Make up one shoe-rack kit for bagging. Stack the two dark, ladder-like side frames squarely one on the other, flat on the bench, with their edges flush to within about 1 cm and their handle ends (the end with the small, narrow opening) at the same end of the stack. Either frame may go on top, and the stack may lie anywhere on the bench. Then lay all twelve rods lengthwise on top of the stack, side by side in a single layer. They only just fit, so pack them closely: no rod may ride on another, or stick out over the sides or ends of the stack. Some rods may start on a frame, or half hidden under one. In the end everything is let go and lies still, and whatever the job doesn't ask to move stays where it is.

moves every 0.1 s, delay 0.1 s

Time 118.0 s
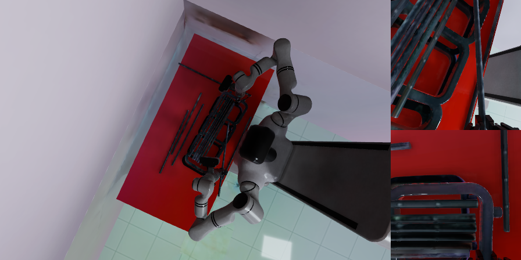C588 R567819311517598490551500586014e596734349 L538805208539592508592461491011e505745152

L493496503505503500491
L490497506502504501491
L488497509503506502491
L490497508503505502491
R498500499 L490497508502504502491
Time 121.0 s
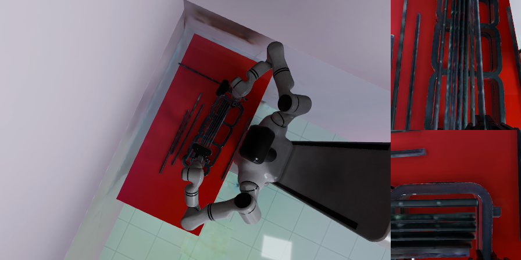C588 R561822307513599492550501587014e591738347 L512802229521596516589488456011e496741167

R501500502 L496498506501502502491
R501500502 L496499506501502502491
L496499506502502502491
L496498506
L495498505501501502491
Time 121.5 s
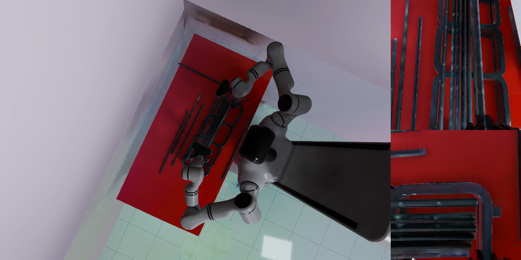C588 R561822307513599492550501587014e591738347 L511802230519597517588491454011e496741167

L495499506
L496499506501502502491
L496498506501502502491
L496498506501502502491
L496498506501502502491
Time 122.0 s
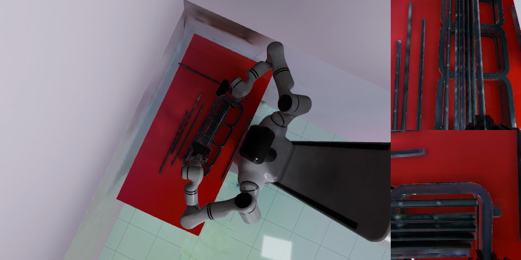C588 R561822307513599492550500587014e591738347 L509802232517597518588493452011e495741168

L496499505
L498499504
L499498503
L499498503
L499498502
L500498502
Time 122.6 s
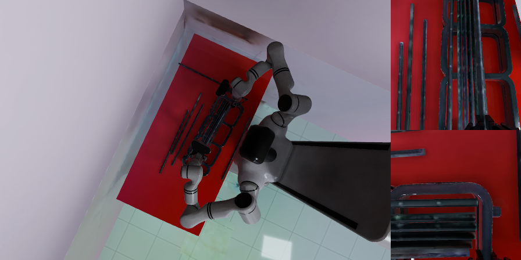C588 R561822307513599492550500587014e591738347 L508802233517597518587494452011e495741169

hold
hold
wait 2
R500501499
R501502499
R500502499
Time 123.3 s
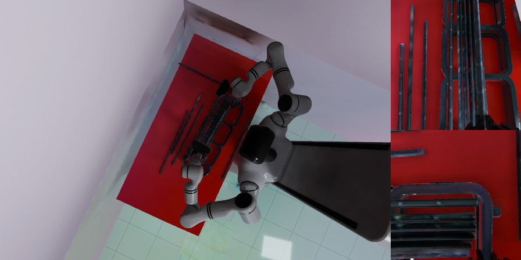C588 R561822308513599493550500587014e591738347 L508802233516597519587495451011e495740169

R500503499499500501490
R500503498
R500502498
R500500500
hold
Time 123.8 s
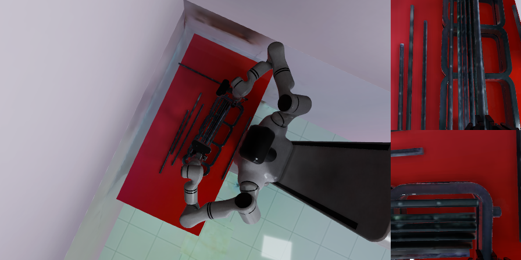C588 R562823308512599492550501587014e592738347 L508802233516597519587495451011e495740169

R500499499
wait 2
R499500498
R498500497
R497500496
R497501496
R498501497
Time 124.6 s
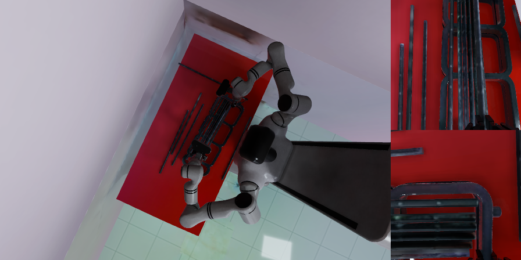C588 R562823308513599492550500587014e592738347 L508802233516597519587495451011e495740169

R498501498
R498501498500500500514
R498501498500500500511
R498500498500500500509
R499500498
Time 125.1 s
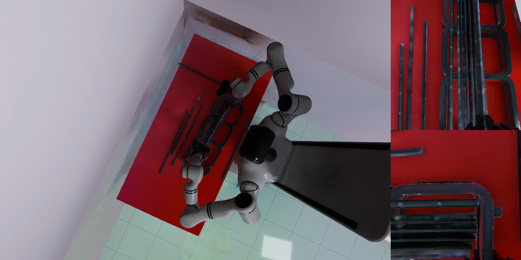C588 R561823307513599493550500587023e591738347 L508802233516597519587495451011e495740169

hold
hold
hold
R499494501
R499488501
R499490501
